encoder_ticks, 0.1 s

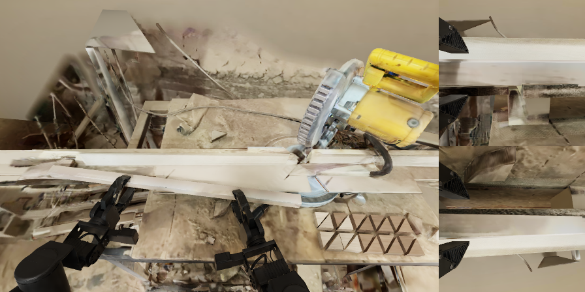R joints -42 -29 90 -110 40 41 -3, 446 149 95, 70 69 -17, 18 7 98, 60. L joints 63 36 26 -126 -40 16 15, 322 501 95, 95 24 -20, -19 -7 -98, 60. Camera 131 48 749, 57 29 -77, 45 -89 0
1575,1719,3074,794,2506,2511,2011,60,2767,2454,2347,613,1592,2231,2216,60

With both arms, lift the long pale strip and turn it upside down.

1544,1709,3047,727,2451,2538,2136,62,2818,2470,2425,540,1643,2251,2078,62
